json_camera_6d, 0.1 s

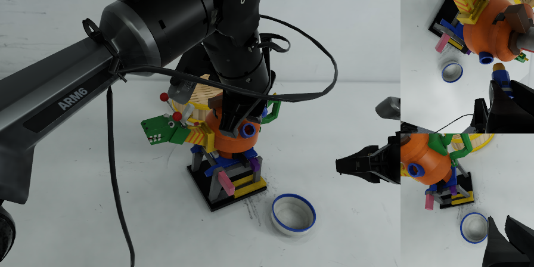R 249 53 484, -48 14 87, 88 4 48, 20. L 84 -36 436, 34 40 85, 39 -89 26, 20. Camera 515, 1 -74 -67
{"right": {"position": [0.249, 0.053, 0.484], "rotation": [-0.035, -0.990, 0.140, 0.876, 0.037, 0.481], "gripper": 0.020}, "left": {"position": [0.084, -0.036, 0.436], "rotation": [-0.859, -0.243, 0.451, 0.387, -0.885, 0.259], "gripper": 0.020}}

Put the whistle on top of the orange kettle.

{"right": {"position": [0.249, 0.053, 0.484], "rotation": [-0.035, -0.990, 0.140, 0.875, 0.037, 0.482], "gripper": 0.020}, "left": {"position": [0.092, -0.022, 0.443], "rotation": [-0.855, -0.245, 0.457, 0.402, -0.869, 0.287], "gripper": 0.008}}
